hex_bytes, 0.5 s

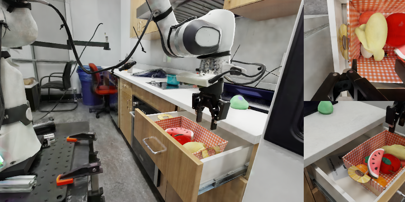R 200 209 476, 3 100 -2, -43 3 90, 64. Camera 213, 2 28 96, 100 -6 0

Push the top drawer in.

7FE80180A7F78147FE478
